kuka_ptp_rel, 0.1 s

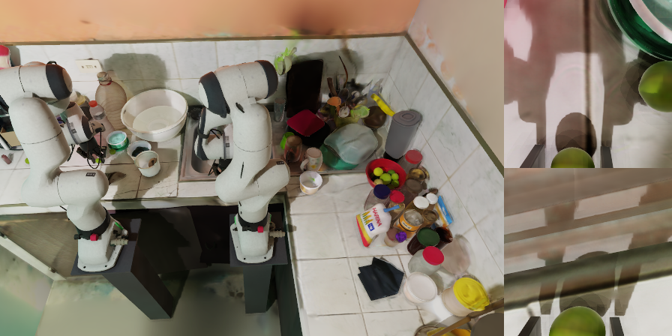R joints 17 2 5 -170 20 164 14, 256 -201 21, -15 3 -99, -20 -98 0, 50. L joints 7 19 9 -147 -9 164 24, 421 447 13, -1 0 -100, 0 -100 0, 41. Camera -599 -267 1189, 62 -3 -78, -5 -100 0

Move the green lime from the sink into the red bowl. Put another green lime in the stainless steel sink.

R: PTP_REL {A1 0.18, A2 0.29, A3 0.15, A4 0.10, A5 0.02, A6 0.17, A7 0.18}
R: GRIP(50.2)
L: GRIP(40.5)
